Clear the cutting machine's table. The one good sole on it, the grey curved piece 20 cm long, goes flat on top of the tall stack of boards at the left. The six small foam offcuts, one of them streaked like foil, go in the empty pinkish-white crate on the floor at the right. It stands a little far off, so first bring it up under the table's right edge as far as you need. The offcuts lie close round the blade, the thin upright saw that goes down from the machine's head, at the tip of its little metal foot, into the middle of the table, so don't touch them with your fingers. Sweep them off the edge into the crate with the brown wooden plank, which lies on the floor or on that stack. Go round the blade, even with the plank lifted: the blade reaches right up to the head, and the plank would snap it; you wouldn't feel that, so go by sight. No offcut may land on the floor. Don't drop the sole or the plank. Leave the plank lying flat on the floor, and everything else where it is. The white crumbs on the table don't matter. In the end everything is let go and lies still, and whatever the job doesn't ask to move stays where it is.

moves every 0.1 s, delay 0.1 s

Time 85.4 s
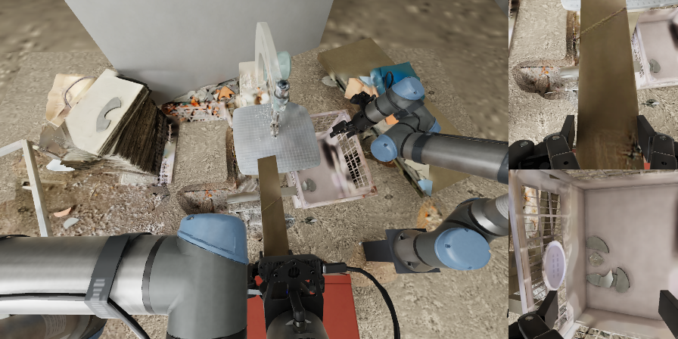C568 R590693365466594504593533517087 L508621248498585552600500504056

hold
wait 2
L496501506
L489504522500498500490
L476509544500495500490
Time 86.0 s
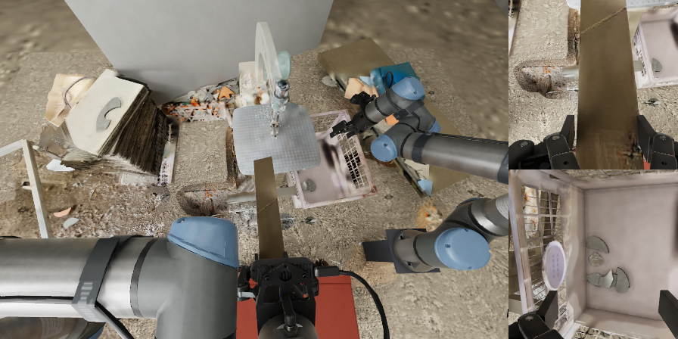C568 R590693365466594504593533517087 L506621249497585552600500504056

L461516565499492500490
L445522579499490500490
L430529584499488499490
L417534581499487499490
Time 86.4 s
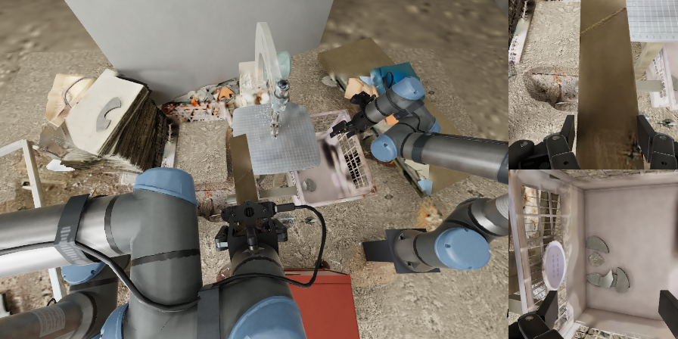C568 R590693365466594504593533517087 L492628272492586551599501514056

L407540573500486499490
L403545561500486500490
L402548548501486500490
L408548534500487500490
